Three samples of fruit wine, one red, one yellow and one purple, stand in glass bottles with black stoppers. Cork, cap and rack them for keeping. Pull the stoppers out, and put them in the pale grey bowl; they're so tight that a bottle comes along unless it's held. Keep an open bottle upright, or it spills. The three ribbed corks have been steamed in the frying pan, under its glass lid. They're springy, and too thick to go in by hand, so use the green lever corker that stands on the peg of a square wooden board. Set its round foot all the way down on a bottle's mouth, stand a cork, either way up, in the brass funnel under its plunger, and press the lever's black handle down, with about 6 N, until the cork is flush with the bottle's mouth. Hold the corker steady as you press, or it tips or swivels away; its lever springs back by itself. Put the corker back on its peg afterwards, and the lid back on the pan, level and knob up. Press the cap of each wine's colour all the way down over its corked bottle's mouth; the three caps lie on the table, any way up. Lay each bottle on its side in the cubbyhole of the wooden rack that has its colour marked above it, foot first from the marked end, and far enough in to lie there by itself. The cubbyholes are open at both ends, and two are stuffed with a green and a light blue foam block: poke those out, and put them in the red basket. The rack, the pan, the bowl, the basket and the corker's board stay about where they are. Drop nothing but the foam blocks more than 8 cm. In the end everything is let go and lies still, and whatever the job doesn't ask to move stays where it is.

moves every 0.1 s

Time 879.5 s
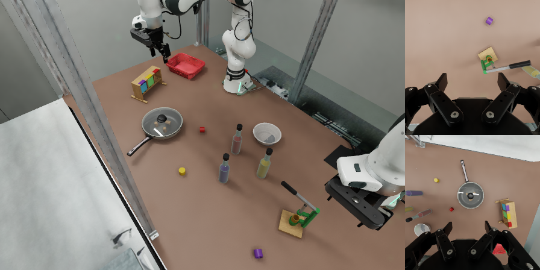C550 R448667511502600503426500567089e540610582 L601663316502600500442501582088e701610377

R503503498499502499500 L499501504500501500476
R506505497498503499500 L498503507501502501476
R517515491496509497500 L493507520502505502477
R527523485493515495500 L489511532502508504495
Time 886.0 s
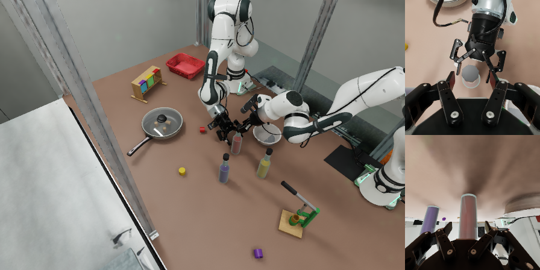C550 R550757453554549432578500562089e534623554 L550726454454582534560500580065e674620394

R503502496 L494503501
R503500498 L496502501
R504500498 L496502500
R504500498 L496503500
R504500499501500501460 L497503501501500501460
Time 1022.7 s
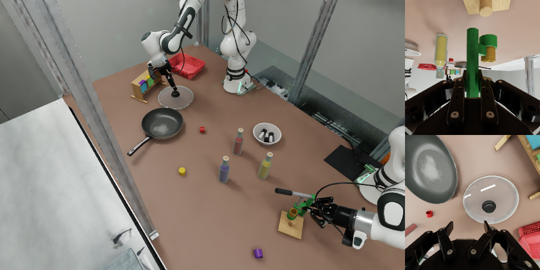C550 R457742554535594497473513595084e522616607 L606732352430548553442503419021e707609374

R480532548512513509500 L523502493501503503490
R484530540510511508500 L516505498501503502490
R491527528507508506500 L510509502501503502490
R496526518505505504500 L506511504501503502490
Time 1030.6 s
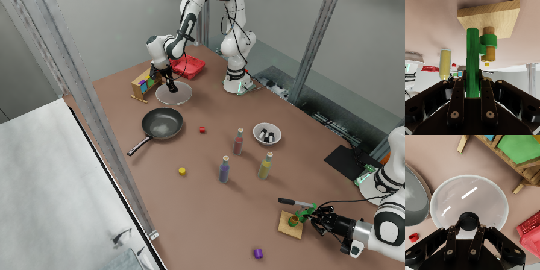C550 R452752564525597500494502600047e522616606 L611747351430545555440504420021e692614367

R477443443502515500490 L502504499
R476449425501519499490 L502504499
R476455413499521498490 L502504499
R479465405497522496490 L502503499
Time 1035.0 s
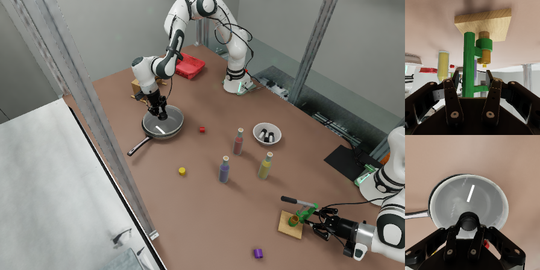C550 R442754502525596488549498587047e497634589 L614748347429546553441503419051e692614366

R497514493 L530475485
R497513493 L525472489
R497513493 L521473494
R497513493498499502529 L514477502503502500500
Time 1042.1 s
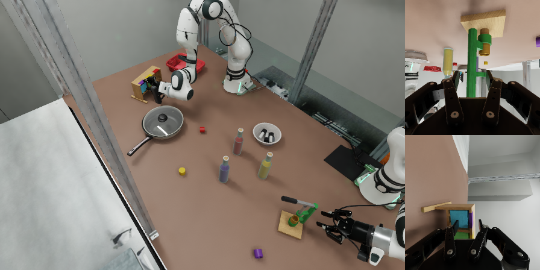C550 R406744566414516549486401508058e504629579 L621741343430546555440503420051e701612367

R502501501
R502501501
R501501502
R499501503
R494502505
R490502506
R485502507
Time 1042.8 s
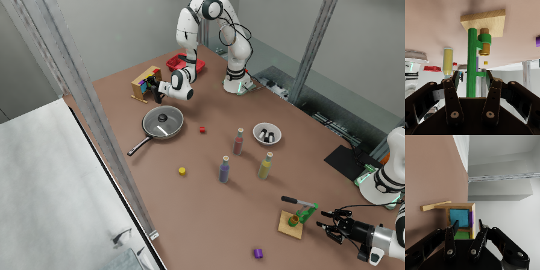C550 R406744568414516549486401508058e504629579 L621741343430546555440503420051e701612367

R481503507
R478503508
R476504508
R475504509
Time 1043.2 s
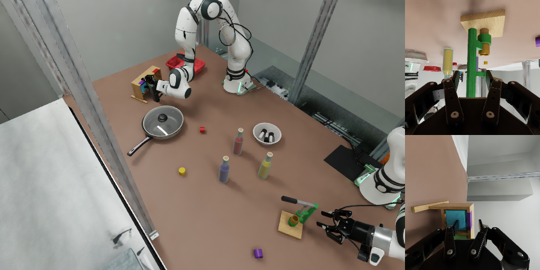C550 R402743570414516549486401508058e503629580 L621741343430546554440503420051e701612367

R474506509
R474507509
R473508509
R473509508
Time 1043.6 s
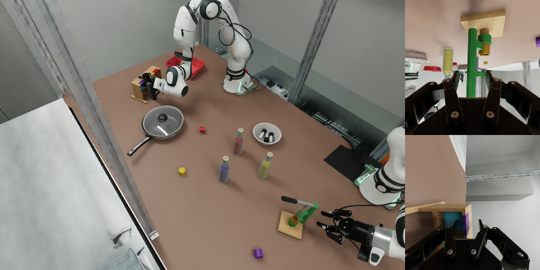C550 R397742573414516548487401509058e502630582 L621741343430546555440503420051e701612367

R474510507
R477511505
R480511504
R484511501
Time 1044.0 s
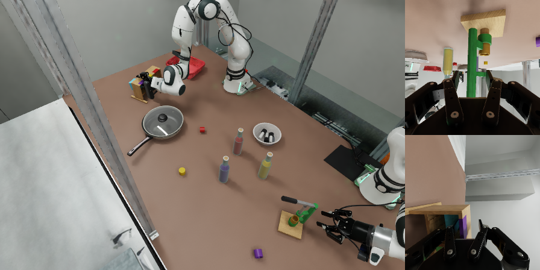C550 R393742576414516549487401510058e501631583 L621741343430546555440503420051e701612367

R487511500
R489510499
R489510499
R489509499
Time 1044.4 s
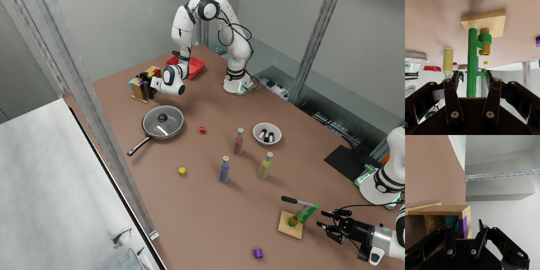C550 R392743576414516549487401509058e501631583 L621741343430546555440503420051e701612367

R489509499
R491509499
R493508499
R497505499
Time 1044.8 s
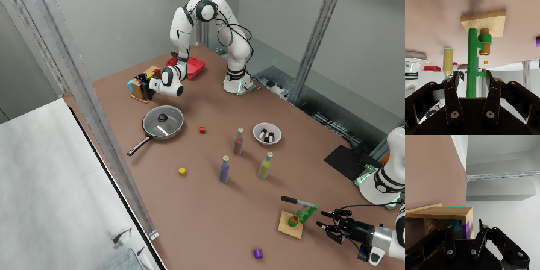C550 R390745576414516549486401508058e499633583 L621741343430546555440503420051e701612367

hold
R501497498
R502495499
R502495500
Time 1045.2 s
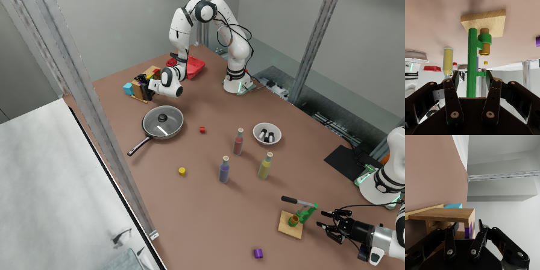C550 R389746575414517549485401508058e498634584 L621741343430546555440503420051e701612367

R503495501
R502496502
R502496502
R502496502
R503496501
R503496501
R503497501
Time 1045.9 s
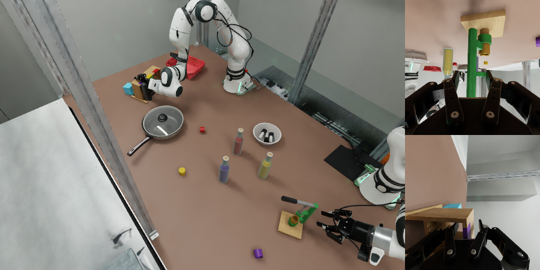C550 R389745575414516549486401508058e498634584 L621741343430546554440503420051e701612367

R503499501
R503500501
R503500501
hold
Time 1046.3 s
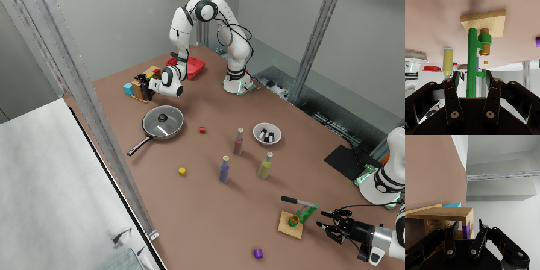C550 R390745575414516549486401508058e498633584 L621741343430546554440503420051e701612367

hold
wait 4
R504501497
R508501495
R519500488
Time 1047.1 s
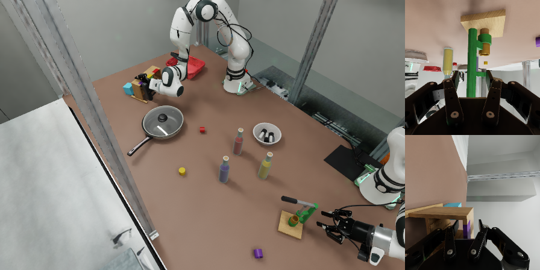C550 R391745575414516548486401507058e499633583 L621741343430546554440503420051e701612367

R529500483
R538499479
R544499478
R546498482
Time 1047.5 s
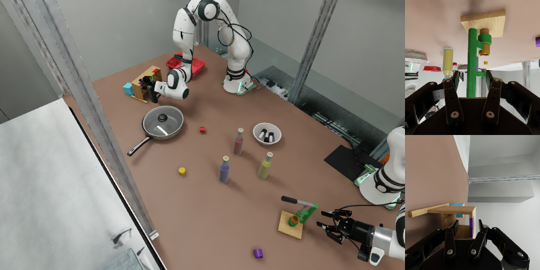C550 R400746569413516547485401506058e501631581 L621741343430546554440503420051e701612367

R546497487
R542497501
R539497514
R536497527
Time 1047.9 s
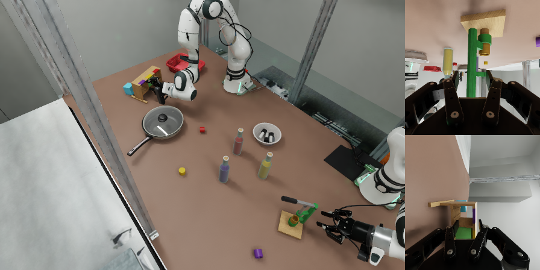C550 R411746567413516547485401506058e504629579 L621741343430546554440503420051e701612367

R535497534
R528497537
R520496537499502500500
R504496532
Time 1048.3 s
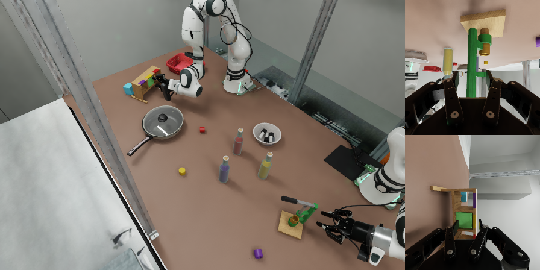C550 R419745577414516549485401506058e508625581 L621741343430546554440503420051e701612367

R491497526
R481499519
R477502514497499500500
R476503511496499500500
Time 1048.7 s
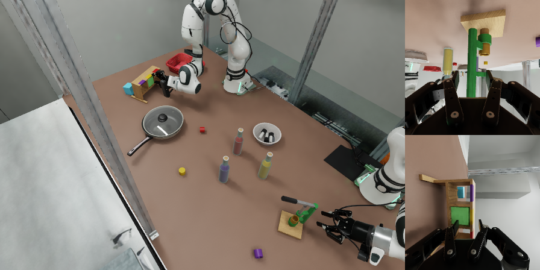C550 R417744584414514549486401505058e509624584 L621741343430546554440503420051e701612367

R475504508496499499500
R474504507496499499500
R474505507497499499500
R473505507
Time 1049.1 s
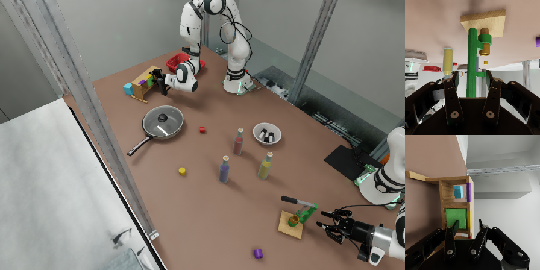C550 R412743587414514549487401506058e508624585 L621741343430546554440503420051e701612367

R473507507
R472508507
R471510508
R471511508
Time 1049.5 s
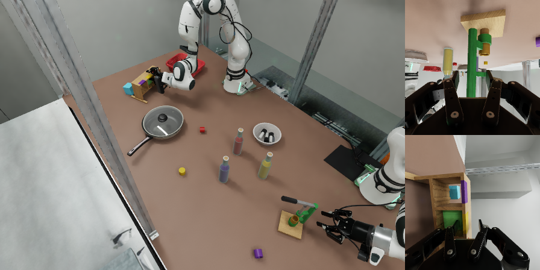C550 R407742590414514548488401507058e508624587 L621741343430546554440503420051e701612367

R472513508
R475513506
R478514504
R482513501
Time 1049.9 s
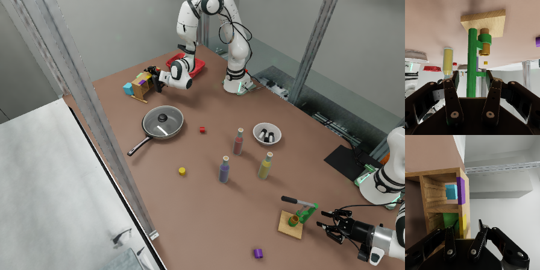C550 R403742592414514549488401507058e506625588 L621741343430546554440503420051e701612367

R485513499e490509497
R487512498
R488511498
R489510496
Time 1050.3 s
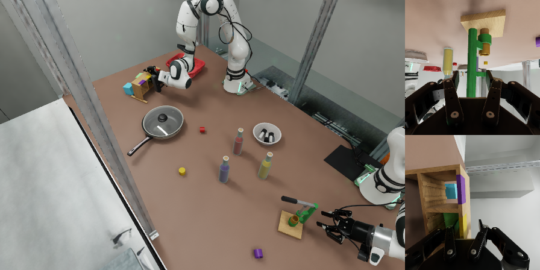C550 R402743593414515549487401507058e506626588 L621741343430546554440503420051e701612367

R489510495
R490509495
R493508497
R496505498
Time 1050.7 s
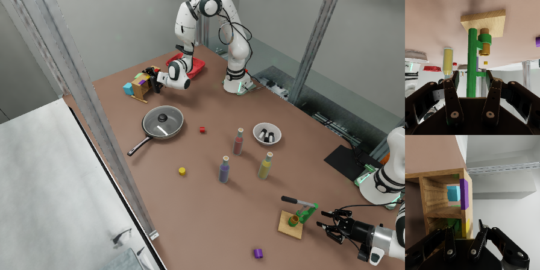C550 R399745592414516548486401508058e504627587 L621741343430546554440503420051e701612367

R499502500
hold
R501497501
R501497501
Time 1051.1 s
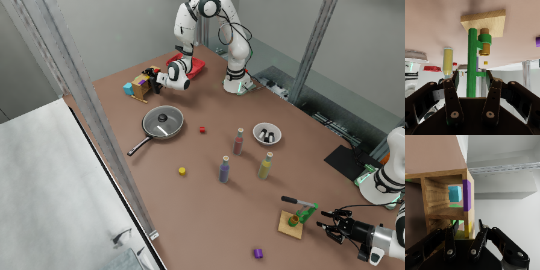C550 R399746592414516548485401507058e503628587 L621741343430546554440503420051e701612367

R501497501
R501497501
R502497501
R502497501
R502497501
R502497501
R502497501
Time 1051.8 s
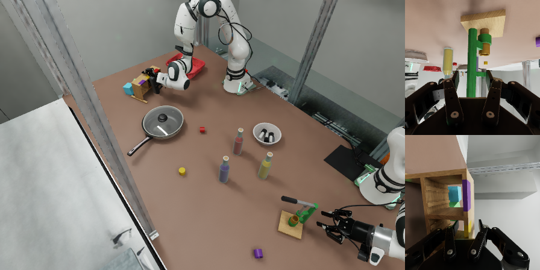C550 R399746592414516548486401507058e504628587 L621741343430546554440503420051e701612367

R502498501
R502499501
R502500501
R503500501
R502500501
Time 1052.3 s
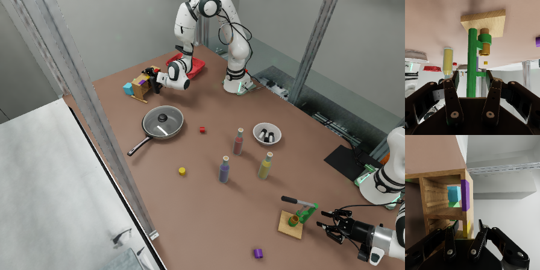C550 R399745592414516548486401507058e504627587 L621741343430546554440503420051e701612367

hold
hold
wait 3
R503501498
R507501496
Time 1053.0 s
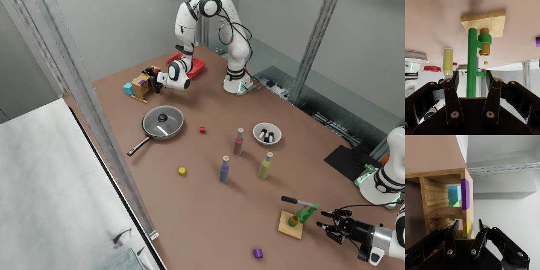C550 R400745592414516548485401507058e504627587 L621741343430546554440503420051e701612367

R516500491
R523499485
R533498479
R541496476
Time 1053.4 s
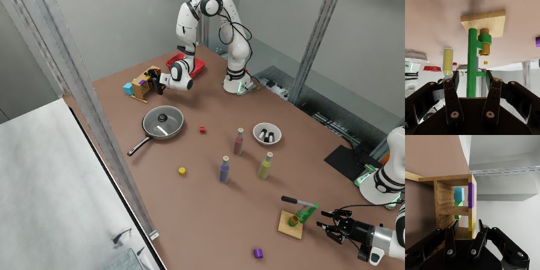C550 R405747588413518546483402507058e506626586 L621741343430546554440503420051e701612367

R544493477499503501500
R544491479498504501500
R536486484496504498522
R528483489494503495522
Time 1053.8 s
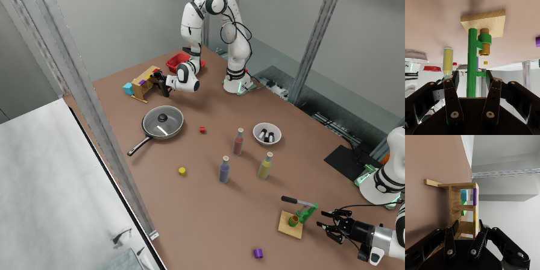C550 R415746581413521545480402508066e511622584 L621741343430546554440503420051e701612367

R518479495491503489521
R510476499490503484508
R504471503488503480500
R500468505487503478500
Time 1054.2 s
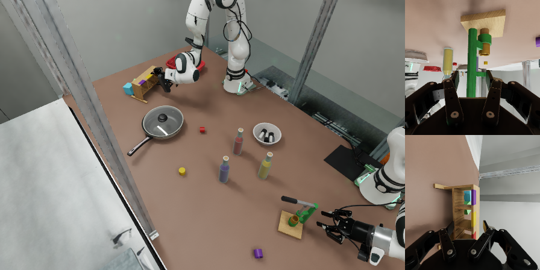C550 R418742580419541542463409518080e524615587 L621741343430546554440503420051e701612367

R497468505486503477500
R492469502486502477500
R488473499486502479500
R485477498487501480500
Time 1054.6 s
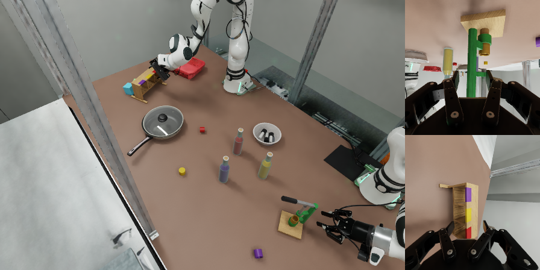C550 R418733582433565536442424529080e537610590 L621741343430546554440503420051e701612367

R484483497488501482500
R483486497489501484500
R483488497490501485500
R483489498490501486500
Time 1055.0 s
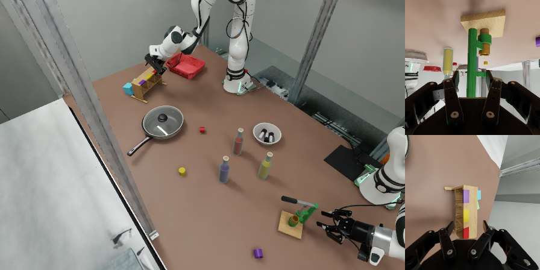C550 R415728582445579528429439536080e540609592 L621741343430546554440503420051e701612367

R482489498491501486500
R482489499491501487500
R478489500491501485500
R475491501491501483500
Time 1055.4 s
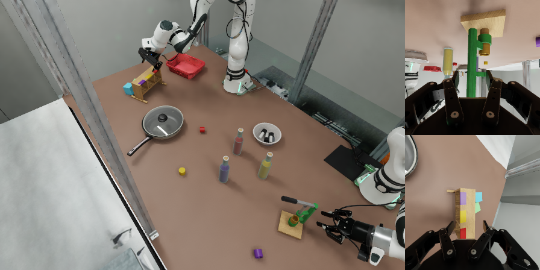C550 R411723583455587520422451539080e539609592 L621741343430546554440503420051e701612367

R465493502489500480500
R455497500488499477500
R441509501485498477500
R428520502484498477500
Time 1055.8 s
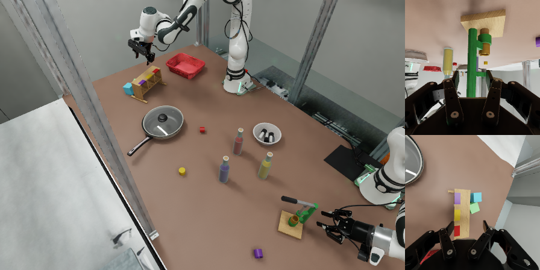C550 R401716587470595512415468541080e531612594 L621741343430546554440503420051e701612367

R422540502481497478500
R420555501478496479500
R429568497475496481500
R438575493473496482500e404586528
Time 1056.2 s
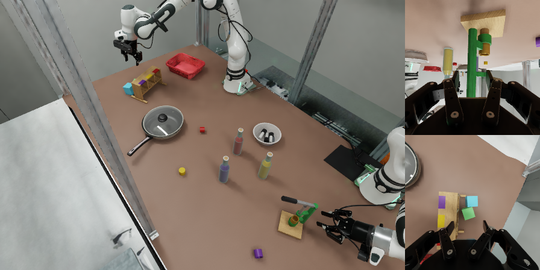C550 R382726593486599496410489541080e507625601 L621741343430546554440503420051e701612367

R454573487473496483500e420585526
R465567483474496484500
R477558478478497487500
R484551474480498489500
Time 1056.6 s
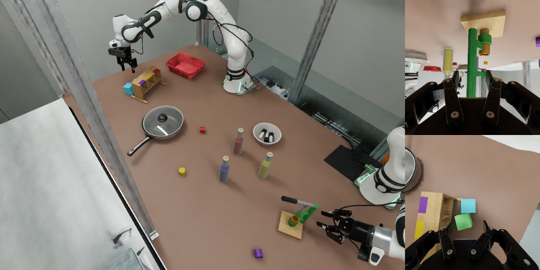C550 R373744595498598478408507539080e490643607 L621741343430546554440503420051e701612367

R491542471484499492500
R496536470487499494500
R499528471490499495500
R501521472491499495500
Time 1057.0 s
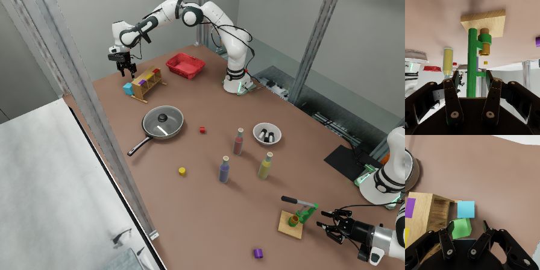C550 R372753592501596473408512538080e486651609 L621741343430546554440503420051e701612367

R501515475492500496500
R500512477492500496500
R501511478492500496500
R501512478492500496500
R501512478492500496500
R501512478492500496500
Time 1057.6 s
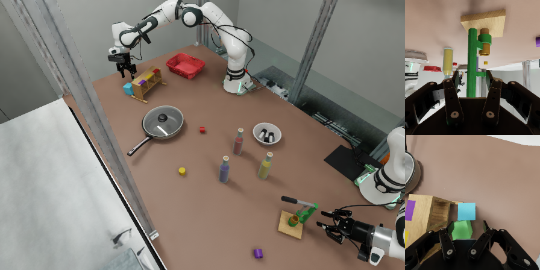C550 R372754590502595470408514538080e485652609 L621741343430546554440503420051e701612367

R501512482494499497500
R499509489496499498500
R498504495
R498500498
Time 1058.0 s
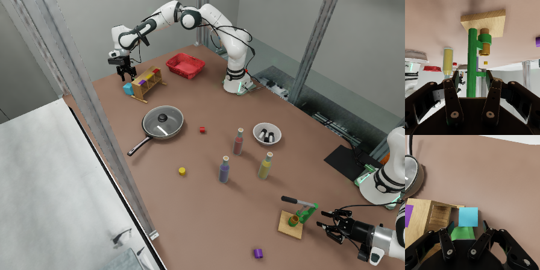C550 R372757587505594466409518536080e483656609 L621741343430546554440503420051e701612367

R499497500
R501496500
R502497500
R503499501
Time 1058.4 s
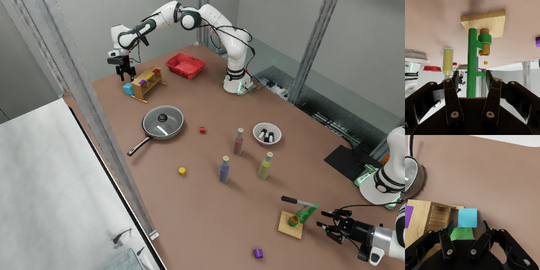C550 R371757586505594465408518536080e483657609 L621741343430546554440503420051e701612367

R503499501
R503499502
R503499502
R503499502
R503499502
R503499502
R503500501
R503500501
R503501501
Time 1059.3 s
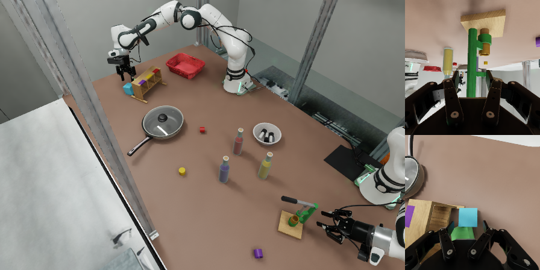C550 R372756586505594466408518536080e483656609 L621741343430546554440503420051e701612367

hold
hold
hold
hold
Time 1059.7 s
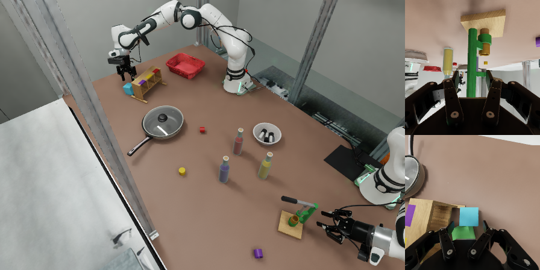C550 R372757587505594466408518536080e483655609 L621741343430546554440503420051e701612367

R498500500
R498502499
R498504498
R499509496
R499515494
R498519493
R497522492
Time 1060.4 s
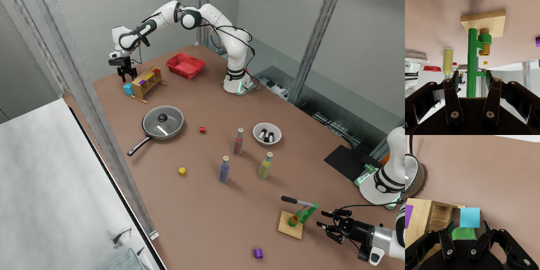C550 R374759585506594466408519536080e483656609 L621741343430546554440503420051e701612367

R496524492
R495525492
R494522493
R493518495
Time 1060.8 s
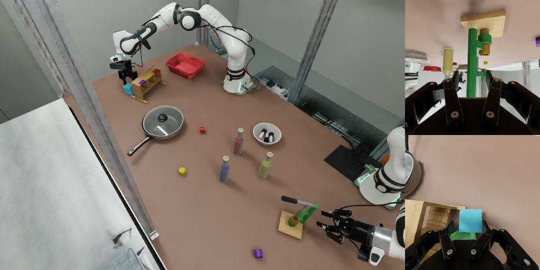C550 R374764583506594466408519536080e483657608 L621741343430546554440503420051e701612367

R493513497
R493509498
R493506499
R493505498
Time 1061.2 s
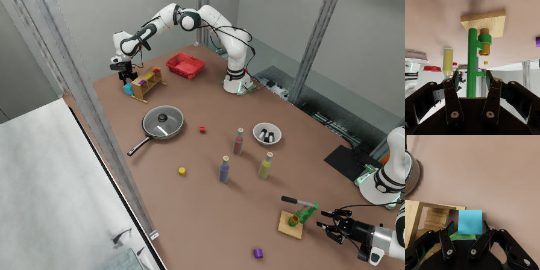C550 R374766583506594466409519536080e482658608 L621741343430546554440503420051e701612367

R493506498500501501460
R493506498500501501460
R493505498500501501460
R494505499500501501460
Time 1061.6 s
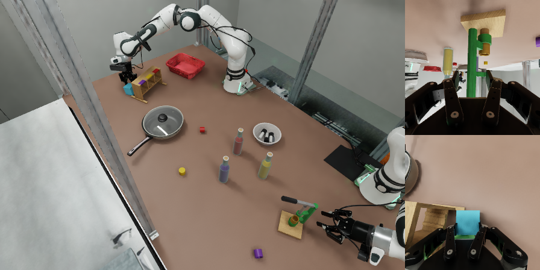C550 R374766583505594466408518536054e482658608 L621741343430546554440503420051e701612367

R495503500500501500460
R495502500500501500460
R496502500500501500460
R498502500
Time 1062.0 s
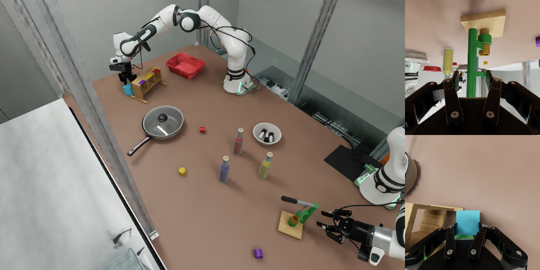C550 R372766583504594466408517536054e482659608 L621741343430546554440503420051e701612367

hold
hold
R502501500
R501499500
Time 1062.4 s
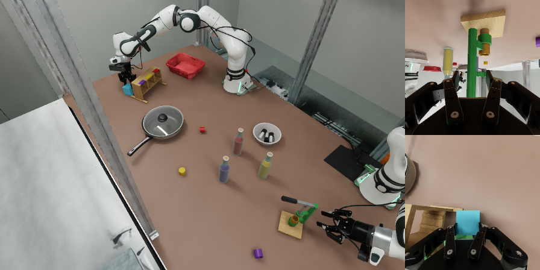C550 R372767583504594466409517537054e482659608 L621741343430546554440503420051e701612367

R500496500
R498487501
R496477502
R495463504
R494452505
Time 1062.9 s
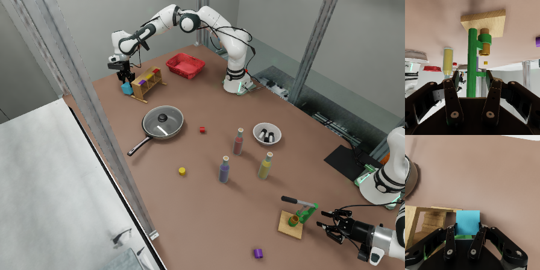C550 R370763583504594466409517537054e482659607 L621741343430546554440503420051e701612367

R497443508
R502437511
R510434519501501500490
R518433528502502500490
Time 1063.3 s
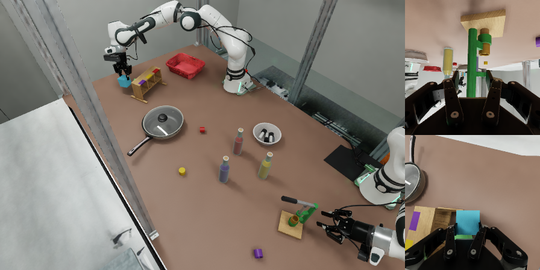C550 R367748586503594466409516538054e483656608 L621741343430546554440503420051e701612367

R531437544502503501490
R544443557502504500490
R559456568502505500490
R569466574501505501490
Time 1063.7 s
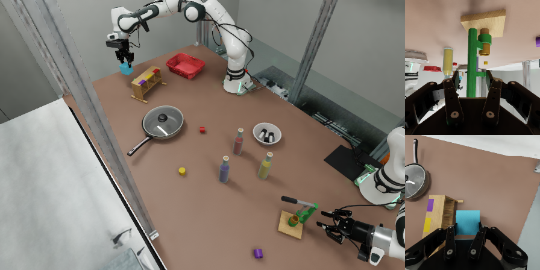C550 R373734602499595469411513544054e491644612 L621741343430546554440503420051e701612367

R576479574501504502490
R580489573502504503490
R585498568502504503490
R587503563502505503490
